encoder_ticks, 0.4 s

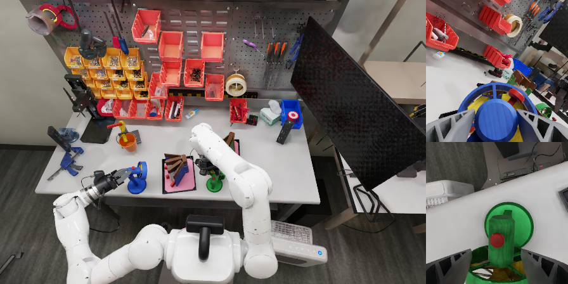R joints 58 -101 -56 -77 68 -35 80, 375 -7 153, -12 -17 -98, 26 95 -20, 42. L joints 137 -36 -147 -86 -71 34 -78, 342 409 180, 67 -74 -5, -60 -59 54, 34. Camera -113 -34 1198, 54 3 -84, 7 -100 1
2707,902,1416,1170,2827,1648,2955,42,3606,1639,371,1067,1242,2438,1158,34

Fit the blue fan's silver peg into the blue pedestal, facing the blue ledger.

2745,985,1453,1105,2746,1501,2902,0,3622,1633,335,1098,1251,2428,1110,0
